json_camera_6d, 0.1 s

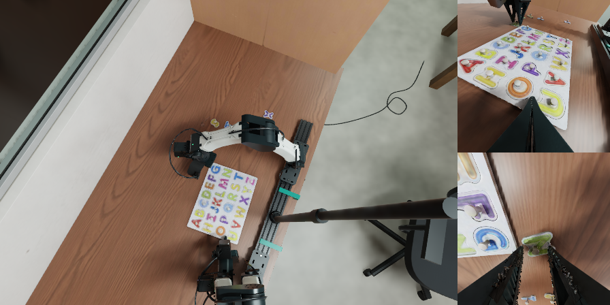R -108 36 1133, -1 28 96, -90 -41 12, 37. L -12 361 1036, 0 -71 71, 99 -10 -11, 0. Camera 1115, 0 -29 -96
{"right": {"position": [-0.108, 0.036, 1.133], "rotation": [-0.426, 0.867, -0.258, -0.905, -0.410, 0.115], "gripper": 0.037}, "left": {"position": [-0.012, 0.361, 1.036], "rotation": [-0.145, -0.698, -0.701, 0.989, -0.100, -0.105], "gripper": 0.000}}

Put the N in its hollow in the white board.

{"right": {"position": [-0.108, 0.036, 1.133], "rotation": [-0.426, 0.867, -0.258, -0.905, -0.410, 0.115], "gripper": 0.037}, "left": {"position": [-0.009, 0.377, 1.050], "rotation": [-0.155, -0.779, -0.608, 0.988, -0.110, -0.111], "gripper": 0.000}}
